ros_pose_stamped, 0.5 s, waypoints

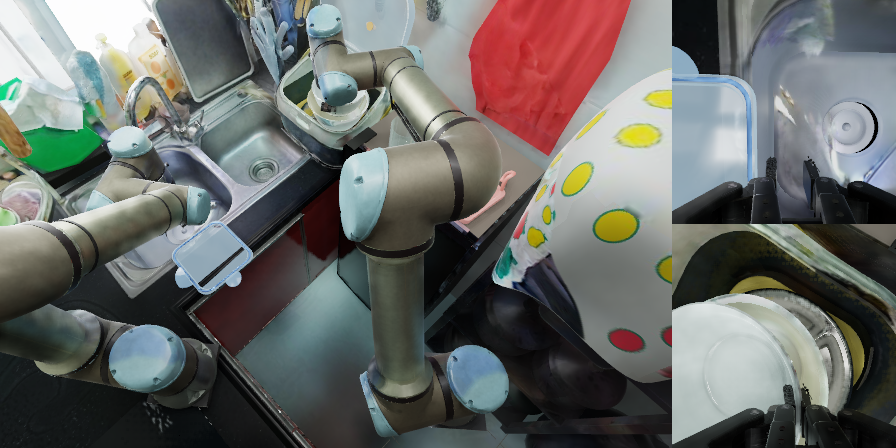R 708 3 176, 22 -4 -97, -96 17 -23, 6. L 384 396 57, 0 0 -100, 66 75 0, 24. Camera -107 -45 970, 48 2 -88, 6 -100 1
right_pose: {position: {x: 0.7079, y: 0.0028, z: 0.1758}, orientation: {x: -0.637, y: 0.762, z: -0.089, w: 0.071}}
right_gripper: {position: 0.0061}
left_pose: {position: {x: 0.3836, y: 0.3959, z: 0.0567}, orientation: {x: -0.355, y: -0.935, z: 0.000, w: 0.002}}
left_gripper: {position: 0.0240}

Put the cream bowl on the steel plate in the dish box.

right_pose: {position: {x: 0.7083, y: 0.0023, z: 0.1561}, orientation: {x: -0.638, y: 0.762, z: -0.088, w: 0.070}}
right_gripper: {position: 0.0023}
left_pose: {position: {x: 0.3830, y: 0.3957, z: 0.0565}, orientation: {x: -0.356, y: -0.934, z: 0.000, w: 0.002}}
left_gripper: {position: 0.0243}
